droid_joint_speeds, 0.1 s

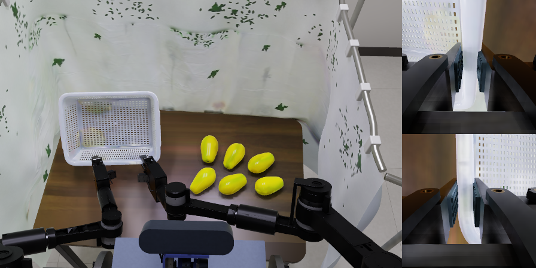R joints -36 112 -51 -4 49 0, 529 194 123, 77 41 -49, 53 2 85, 13. L joints 46 42 -111 13 85 -7, 520 366 123, 79 36 -50, -53 -2 -85, 13. Camera -182 -27 1434, 53 1 -85, 2 -100 0

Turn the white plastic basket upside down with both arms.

[-0.55, -0.04, -0.06, -1.48, 0.23, 0.43, 1.00, 0.45, 0.21, 0.40, 1.10, -0.04, -0.61, 1.00]
